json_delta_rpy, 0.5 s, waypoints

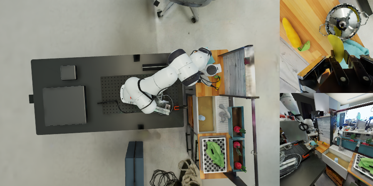R 540 177 93, 16 5 -99, -82 56 -11, 25. Camera 12 62 2009, -1 -3 -100, 100 -1 -1

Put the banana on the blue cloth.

{"arm": {"position": {"x": -1.5, "y": 79.8, "z": -15.3}, "rotation": {"roll": 2.2, "pitch": 1.0, "yaw": -9.9}, "grip": 0.00}}
